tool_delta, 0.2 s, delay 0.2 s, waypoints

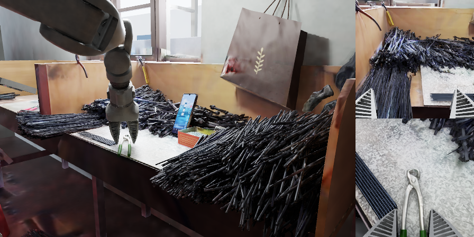R -185 290 947, -6 87 49, 99 0 13, 48. L -557 123 1032, 63 40 66, 73 -2 -68, 119. Camera 314, 0 22 98, 100 0 0

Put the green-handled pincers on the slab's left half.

R501498503500500501501 L500500500500500500499
